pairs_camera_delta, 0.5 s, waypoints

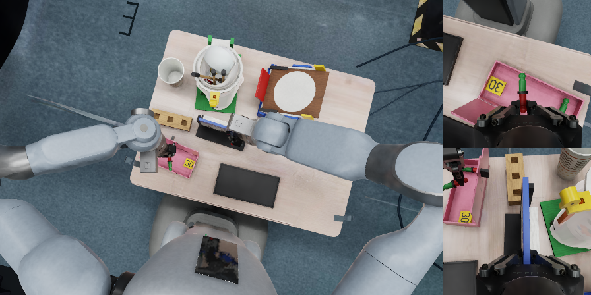R 21 -57 1021, -35 -8 93, 31 -95 4, 8. L -180 30 1061, 7 22 97, -100 3 7, 11. Camera 1138, 0 -5 -100

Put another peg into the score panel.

R: position x=-2 y=+6 z=+2 rotation rx=-0.5 ry=+0.2 rz=-0.6 grip=-8 | L: position x=+17 y=+9 z=-29 rotation rx=-3.7 ry=+2.8 rz=-21.5 grip=-11
